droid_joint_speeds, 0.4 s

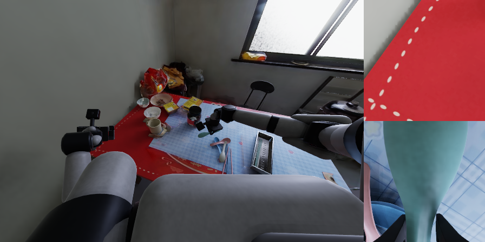R joints -42 39 -60 -98 -30 29 -73, 505 -125 81, 1 0 -100, 95 31 0, 18. L joints 28 28 51 -147 21 74 -16, 410 468 200, 70 33 -63, 25 -94 -22, 89. Torso joints 650. Base. Camera 61 59 627, 71 1 -71, 1 -100 0

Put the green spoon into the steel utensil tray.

[0.00, 0.21, 0.00, -0.12, 0.04, -0.21, 0.03, 1.00, 0.00, 0.00, 0.00, 0.00, 0.00, 0.00, 0.00, 0.01, 0.000, 0.000, 0.000, 0.003]
